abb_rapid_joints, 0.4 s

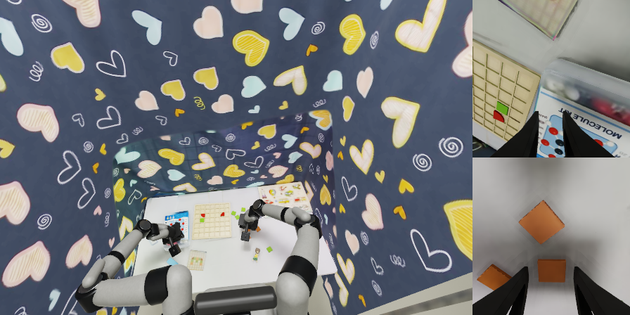R joints -65 26 -89 -72 -32 -24 -51, 428 -94 14, 0 -1 -100, 29 96 -1, 41. L joints -33 75 -46 -104 -52 -47 -28, 381 259 79, 14 -35 -93, -29 88 -37, 21. Camera -87 -1 1164, 67 -4 -74, -8 -100 -1
T_ROB_R: MoveAbsJ [-64.7,26.4,-88.9,-72.3,-32.2,-24.2,-50.7], vmax, fine, tool0;
T_ROB_R: g_MoveTo 40.9;
T_ROB_L: MoveAbsJ [-33.0,75.3,-46.0,-104.4,-52.0,-46.7,-28.4], vmax, fine, tool0;
T_ROB_L: g_MoveTo 21.2;

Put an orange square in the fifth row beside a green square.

T_ROB_R: MoveAbsJ [-64.2,26.1,-88.8,-71.8,-32.7,-24.2,-50.2], vmax, fine, tool0;
T_ROB_R: g_MoveTo 32.0;
T_ROB_L: g_MoveTo 21.6;
